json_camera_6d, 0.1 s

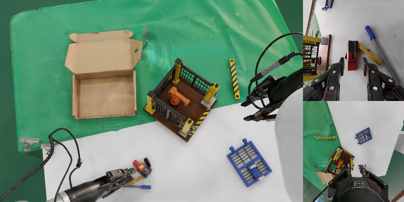R 271 28 729, -48 39 79, 3 90 -43, 38. L -76 260 910, 74 -17 65, -30 78 55, 34. Camera 988, 0 -33 -94
{"right": {"position": [0.271, 0.028, 0.729], "rotation": [0.877, 0.185, 0.444, 0.028, 0.902, -0.432], "gripper": 0.038}, "left": {"position": [-0.076, 0.260, 0.910], "rotation": [0.598, 0.606, -0.524, -0.302, 0.777, 0.553], "gripper": 0.034}}

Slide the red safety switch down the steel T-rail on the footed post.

{"right": {"position": [0.270, 0.030, 0.730], "rotation": [0.878, 0.170, 0.447, 0.044, 0.902, -0.430], "gripper": 0.039}, "left": {"position": [-0.076, 0.260, 0.910], "rotation": [0.598, 0.605, -0.525, -0.300, 0.777, 0.553], "gripper": 0.035}}
